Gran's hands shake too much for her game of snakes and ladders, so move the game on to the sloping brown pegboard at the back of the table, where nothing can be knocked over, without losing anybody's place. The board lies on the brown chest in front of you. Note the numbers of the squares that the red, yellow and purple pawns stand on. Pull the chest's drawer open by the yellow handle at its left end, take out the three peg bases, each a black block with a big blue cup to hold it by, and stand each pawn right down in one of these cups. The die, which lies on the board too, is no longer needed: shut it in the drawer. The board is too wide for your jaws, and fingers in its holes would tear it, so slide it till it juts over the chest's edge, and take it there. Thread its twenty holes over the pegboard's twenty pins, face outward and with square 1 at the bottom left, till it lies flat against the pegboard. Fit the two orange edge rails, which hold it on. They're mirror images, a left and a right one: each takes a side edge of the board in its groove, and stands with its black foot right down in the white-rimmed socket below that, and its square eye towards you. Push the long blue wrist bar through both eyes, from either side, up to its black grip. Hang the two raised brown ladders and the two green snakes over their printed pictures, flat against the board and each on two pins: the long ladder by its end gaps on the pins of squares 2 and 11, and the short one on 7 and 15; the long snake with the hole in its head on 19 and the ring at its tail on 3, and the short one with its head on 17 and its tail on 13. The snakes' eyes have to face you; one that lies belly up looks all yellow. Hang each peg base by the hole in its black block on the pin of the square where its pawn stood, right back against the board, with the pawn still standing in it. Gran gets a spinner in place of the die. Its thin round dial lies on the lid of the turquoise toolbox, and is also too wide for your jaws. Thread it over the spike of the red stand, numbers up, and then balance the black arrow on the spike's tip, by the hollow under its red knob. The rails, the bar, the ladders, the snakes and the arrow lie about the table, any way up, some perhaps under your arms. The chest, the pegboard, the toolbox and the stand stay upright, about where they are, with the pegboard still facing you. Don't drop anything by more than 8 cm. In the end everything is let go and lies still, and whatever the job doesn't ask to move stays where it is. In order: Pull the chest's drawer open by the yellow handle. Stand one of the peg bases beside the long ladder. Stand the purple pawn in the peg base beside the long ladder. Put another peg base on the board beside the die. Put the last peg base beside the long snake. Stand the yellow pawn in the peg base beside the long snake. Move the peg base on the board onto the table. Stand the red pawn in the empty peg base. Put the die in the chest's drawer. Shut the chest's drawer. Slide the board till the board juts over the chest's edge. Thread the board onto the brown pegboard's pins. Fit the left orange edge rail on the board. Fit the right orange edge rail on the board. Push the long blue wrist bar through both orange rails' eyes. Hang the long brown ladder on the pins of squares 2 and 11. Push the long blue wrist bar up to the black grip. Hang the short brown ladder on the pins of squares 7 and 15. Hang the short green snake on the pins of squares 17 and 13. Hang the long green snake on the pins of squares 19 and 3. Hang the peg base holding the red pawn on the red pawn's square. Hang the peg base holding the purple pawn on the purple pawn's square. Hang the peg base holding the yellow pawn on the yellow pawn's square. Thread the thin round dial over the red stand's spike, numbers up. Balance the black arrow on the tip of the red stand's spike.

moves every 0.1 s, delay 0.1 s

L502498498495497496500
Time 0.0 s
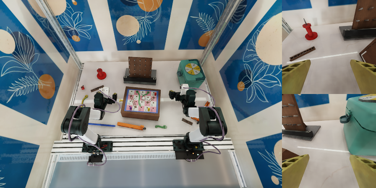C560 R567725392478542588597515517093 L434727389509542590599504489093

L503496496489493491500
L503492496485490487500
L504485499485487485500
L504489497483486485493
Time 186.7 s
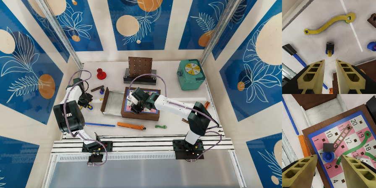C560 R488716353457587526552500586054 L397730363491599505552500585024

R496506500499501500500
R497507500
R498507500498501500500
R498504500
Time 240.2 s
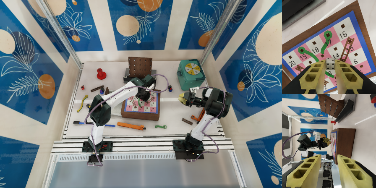C560 R562709367406508534508600500036 L504715372514597522584501446019

R498497496495500502500 L453463502499496501490
R498497496496499502500 L448467500500496500490
R498497496496499502500 L460472495
R498496496496499502500 L462481493499499499490
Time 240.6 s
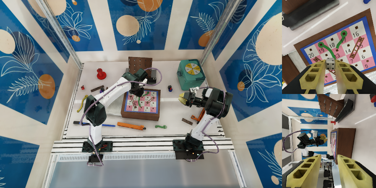C560 R562709367406508534508600500036 L491708376511597523588502452019

R498496496495500502500 L461487495499499499490
R498496496494500503500 L454490497499498499490
R498496496494500503500 L465487498
R498496496494500502500 L469490499502499497490
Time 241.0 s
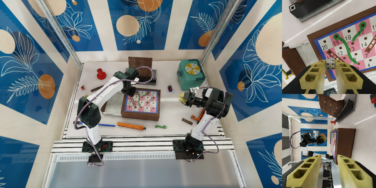C560 R562709367406508534508600501036 L477709376507597521590503456019

R498496496494500502500 L470495500502500496490
R498496496495500502500 L466501501502499496490
R498496496496499502500 L474496504503499496490
R498496496496499502500 L478500505504500495490
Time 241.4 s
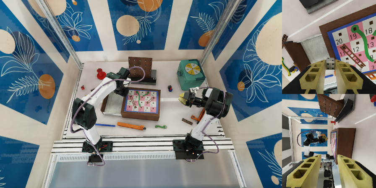C560 R562709367406508534508600499036 L465712376504598519592504461019

R498496496496499502500 L480505505505501495490
R498496496495500502500 L476512504505500495490
R498496496494500502500 L481506506505500495490
R498496496494500502500 L487508508506501495490
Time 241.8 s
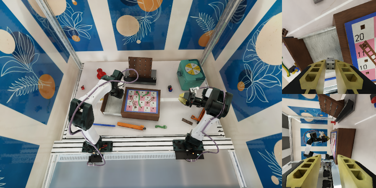C560 R562709367406508534508600500036 L455720376503598518593503464019

R498496496495500502500 L491512509507502495490
R498496496497499502500 L488521507506501495490
R498496496497499502500 L492512508506501495490
R498496496496499502500 L498511510507501495490
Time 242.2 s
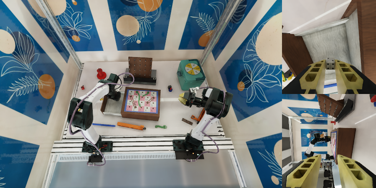C560 R562709367406508534508600500036 L449729376503598518594503465019

R498495496494500503500 L504511511507502495490
R498495496494500503500 L504516507505502496490
R498495496494500503500 L504515507503502496490
R498495496494500503500 L504514507503502496490
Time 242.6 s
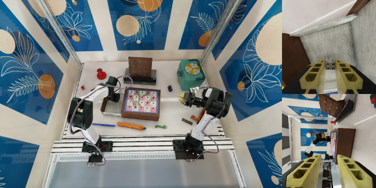C560 R562709367406508534508600501036 L449735377505597522594503465019

R498495496494500503500 L503512506502502496490
R498495496494500503500 L503507504502501497490
R498495496494500503500 L504505505502501497490
R498495496494500503500 L504505504501501497490
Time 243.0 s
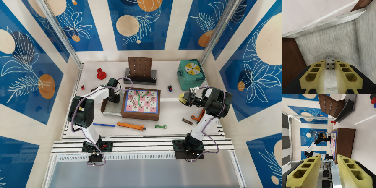C560 R562709367406508534508600501036 L449739378505597523594503465019

R498495496494500503500 L503507502501501497490
R498495496494500503500 L503505501500501497490
R498495496494500503500 L503505501500501497490
R498495496493500503500 L503505502501501497490
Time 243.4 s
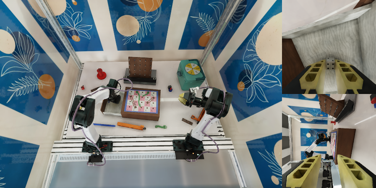C560 R562709367406508534509600501036 L449741378505597523593503465019

R498495496493500503500 L503504502500501497490
R498495496493500503500 L503502501500501497490
R498495496493500503500 L503502501
R498495496493500503500 L503502501
R498495496493500503500 L503502501
R498495496494500503500 L503502501
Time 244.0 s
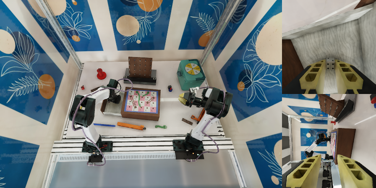C560 R562709367406508534508600501036 L449742379506597524594503465019

R499495497494500502500 L502502500
R499495497495500502500 L502502499
R499495497495500502500 L502502499
R499495497496500502500 L502502499
